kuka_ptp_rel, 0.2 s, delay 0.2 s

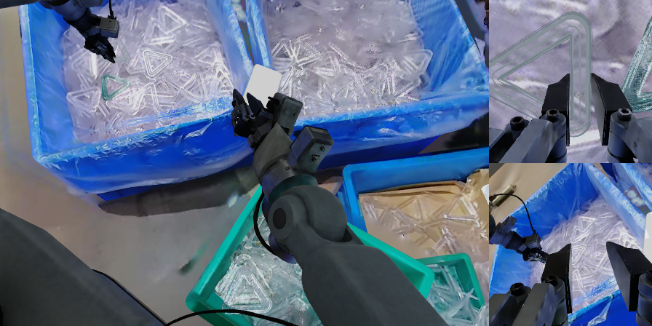R joints -113 -36 70 127 136 8 1, 472 16 589, 54 76 -37, 55 -64 -53, 28. L joints 140 38 -55 -55 -66 7 50, 515 519 258, 11 -17 -98, -82 -58 1, 16. Camera 159 -218 1208, 31 23 -92, 59 -80 0

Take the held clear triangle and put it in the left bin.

R: GRIP(28.2)
L: PTP_REL {A1 0.77, A2 0.27, A3 -0.22, A4 0.52, A5 -0.29, A6 -0.27, A7 -0.18}
L: GRIP(0.0)
